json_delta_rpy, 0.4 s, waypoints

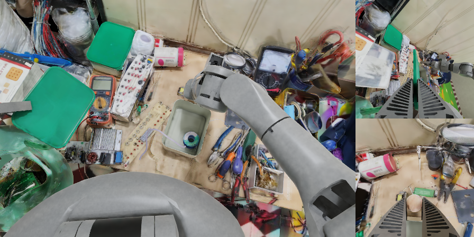R 618 -216 77, 42 -5 -91, -33 -94 -10, 39. L 488 217 291, 34 -77 -53, -23 -62 75, 9. Camera 249 -76 835, 34 -9 -94, -6 -100 7

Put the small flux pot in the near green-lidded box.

{"right": {"position": {"x": -12.6, "y": 29.0, "z": 29.9}, "rotation": {"roll": 0.2, "pitch": -2.3, "yaw": 4.8}, "grip": 0.27}, "left": {"position": {"x": 0.1, "y": 0.1, "z": -0.2}, "rotation": {"roll": 0.1, "pitch": -0.1, "yaw": -0.1}, "grip": 0.00}}
